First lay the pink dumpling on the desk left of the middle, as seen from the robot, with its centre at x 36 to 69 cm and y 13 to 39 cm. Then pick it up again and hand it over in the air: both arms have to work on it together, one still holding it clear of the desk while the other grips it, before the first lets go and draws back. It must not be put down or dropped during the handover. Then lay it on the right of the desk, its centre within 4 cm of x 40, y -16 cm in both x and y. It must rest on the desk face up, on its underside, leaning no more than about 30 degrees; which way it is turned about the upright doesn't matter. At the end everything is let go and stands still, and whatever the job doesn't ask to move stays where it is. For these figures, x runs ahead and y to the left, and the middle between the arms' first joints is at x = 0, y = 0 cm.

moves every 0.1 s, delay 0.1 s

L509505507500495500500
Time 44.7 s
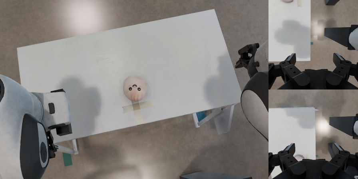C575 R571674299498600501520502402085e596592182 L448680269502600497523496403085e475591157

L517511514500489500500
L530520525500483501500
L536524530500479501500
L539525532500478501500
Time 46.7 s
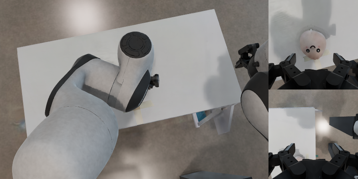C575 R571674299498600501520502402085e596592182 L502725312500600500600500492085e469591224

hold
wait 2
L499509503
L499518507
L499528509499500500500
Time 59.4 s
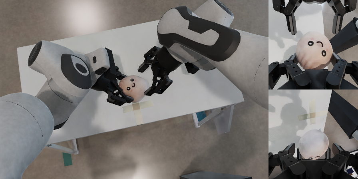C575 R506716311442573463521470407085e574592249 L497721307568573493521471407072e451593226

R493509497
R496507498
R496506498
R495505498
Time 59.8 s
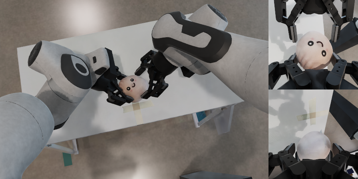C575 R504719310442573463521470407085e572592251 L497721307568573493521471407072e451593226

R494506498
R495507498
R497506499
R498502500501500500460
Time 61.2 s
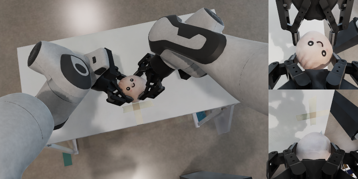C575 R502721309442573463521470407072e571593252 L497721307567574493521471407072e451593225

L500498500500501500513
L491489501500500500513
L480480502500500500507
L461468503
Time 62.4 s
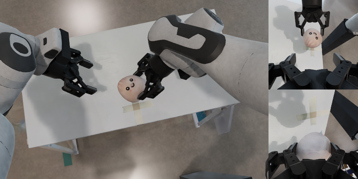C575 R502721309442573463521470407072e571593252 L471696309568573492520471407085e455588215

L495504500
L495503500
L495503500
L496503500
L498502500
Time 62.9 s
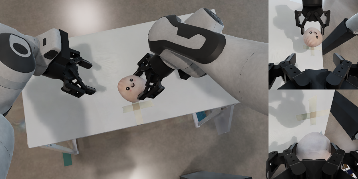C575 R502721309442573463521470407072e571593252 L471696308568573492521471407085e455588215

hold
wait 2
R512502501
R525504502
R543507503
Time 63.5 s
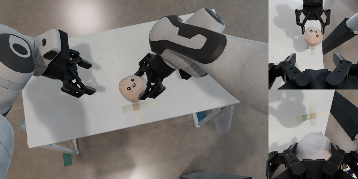C575 R503721309442573463521470407072e571593252 L470697308567573492521471407085e455588215

R551508504
R554511504
R552512504
R550518503
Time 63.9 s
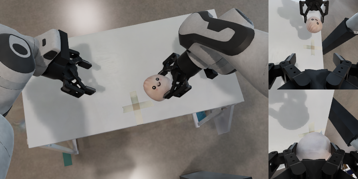C575 R523725311442573464521470407072e576592253 L470697308567573492521471407085e455588215

R549522504
R539527503
R530528503
R514524503
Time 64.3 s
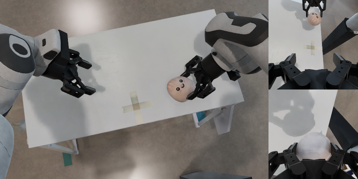C575 R544734312442573463521470407071e580595259 L470697308567573492521471407085e455588215

R506521503
R500513503
R499511502
R499507502
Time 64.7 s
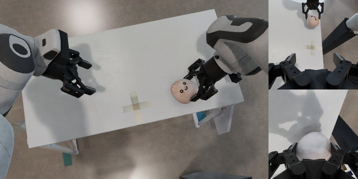C575 R548742312442573463521470407071e580599265 L470697308567573492521471407085e455588215

R498506502
R499503501
R499502501
R499501501
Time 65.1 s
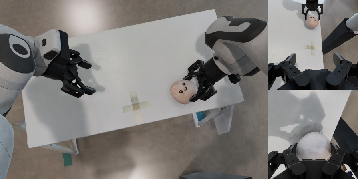C575 R547743312442573463521470407071e579600266 L470697308567573492521471407085e455588215

R499501501
R499501501
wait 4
R500500501500500500514
R501500501500500500514
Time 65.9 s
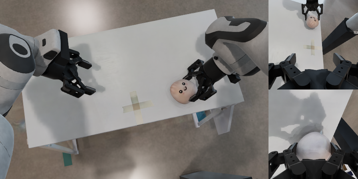C575 R547744312442573463521470407071e579600266 L470697308567573492521471407085e455588215

R506492504500500500514
R512484507500500500508
R520468511
R523459513
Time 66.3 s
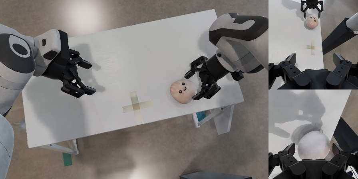C575 R550740315442573464521471407085e581599264 L470697308567573492521471407085e455588215

R520460510
R515467507
R509478503
R507482503
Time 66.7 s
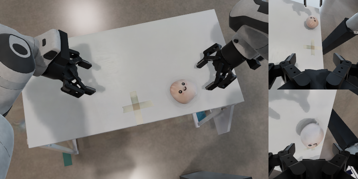C575 R558725319442573464521471407085e585594258 L470697308567573492521471407085e455588215

R504490501
R502496499
R500501498
hold
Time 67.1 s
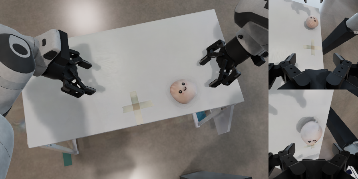C575 R559721320442573464521471407085e586593256 L470697308567573492521471407085e455588215

hold
hold
hold
hold
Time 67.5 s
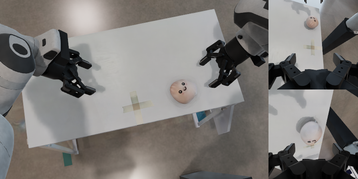C575 R559722320442573463521470407085e586593256 L470697308567573492521471407085e455588215

hold
hold
hold
hold
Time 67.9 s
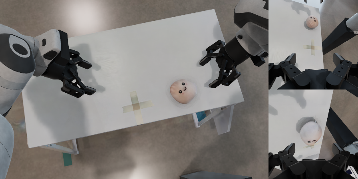C575 R559722320442573463521470407085e586593256 L470697308567573492521471407085e455588215

hold
hold
hold
hold
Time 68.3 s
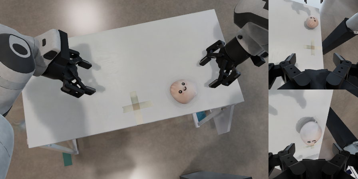C575 R559722320442573463521470407085e586593256 L470697308567573492521471407085e455588215

done
